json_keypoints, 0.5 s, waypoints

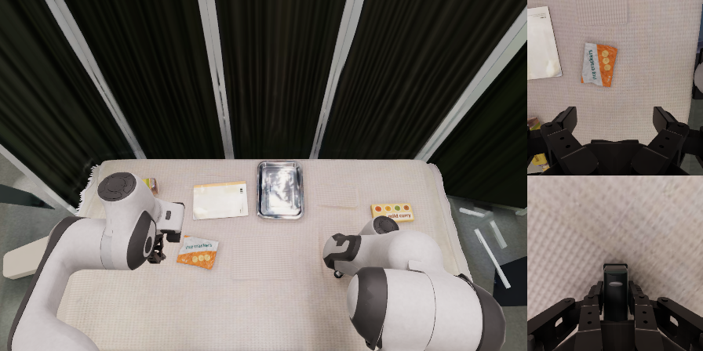R 377 -335 24, -1 1 -100, -78 -63 0, 26. L 333 255 310, 1 0 -100, -100 -1 0, 85. Camera 65 -26 1174, 49 2 -87, 4 -100 0
{"right": {"points": [378.2, -335.5, 143.5, 395.4, -320.4, 23.5, 359.3, -349.4, 23.6]}, "left": {"points": [331.9, 255.1, 429.6, 280.1, 254.2, 309.3, 385.0, 255.7, 309.9]}}

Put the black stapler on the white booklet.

{"right": {"points": [411.1, -257.0, 209.3, 418.7, -250.6, 89.3, 403.0, -263.0, 89.4]}}
